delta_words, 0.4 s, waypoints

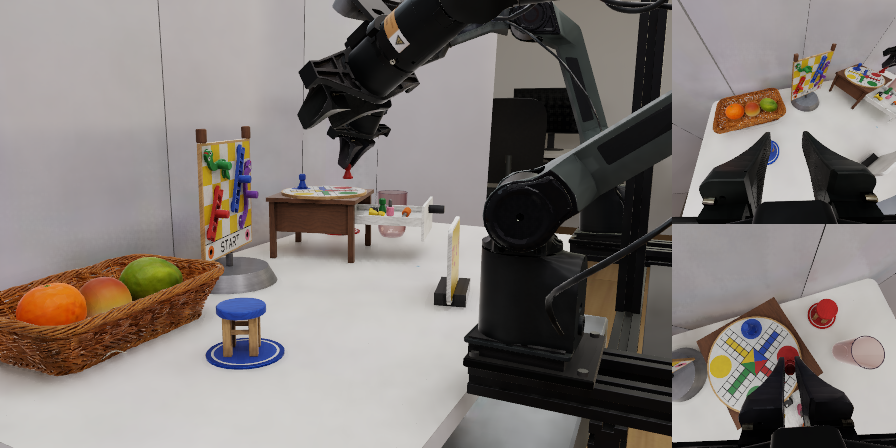R 22 99 1267, -37 86 35, 69 0 72, 13. L -15 4 702, -61 54 57, 68 0 73, 39. Camera 282, 0 18 98, 100 0 0

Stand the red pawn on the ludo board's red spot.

R left 9 down 15 away 8 ccw 1 close 5 L right 0 tipaway 0 open 1
